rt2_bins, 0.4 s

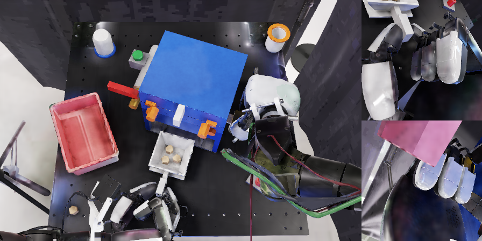R 445 -134 54, 24 56 -79, -92 39 0, 23, tips 33 93 70, 33 45 76, 25 75 6, 39 75 -6, 52 74 -22. L 305 21 35, 81 -32 -49, -32 -94 9, 11, tips 24 -85 65, 22 -47 69, 23 -72 9, 39 -70 -3, 56 -67 -12. Camera 149 -8 721, 40 -1 -92, 0 -100 1

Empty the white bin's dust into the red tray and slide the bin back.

0 128 128 128 128 128 128 255 128 128 128 128 128 128 128 128 128 128 128 128 128 128 128 117 166 179 138 172 143 255 128 128 128 128 128 128 128 128 128 128 128 128 128 128 128
